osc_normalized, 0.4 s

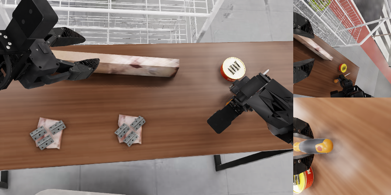R 437 -436 64, 26 -31 -92, 79 61 1, 31. L 449 14 362, 40 -67 -63, -86 -51 -1, 48. Camera 154 3 976, 30 -15 -94, -7 -99 14

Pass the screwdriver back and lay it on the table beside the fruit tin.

[0.000, -0.001, 0.001, 0.002, 0.001, 0.000, 0.69, 0.000, 0.000, 0.000, 0.000, 0.000, 0.000, -0.02]
